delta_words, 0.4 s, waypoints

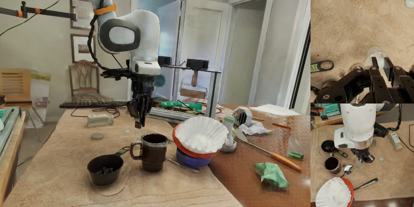R -36 217 628, -1 100 0, 48 0 88, 17. Camera 295, 2 22 97, 100 -7 0

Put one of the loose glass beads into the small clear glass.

R down 5 tipaway 0 open 13
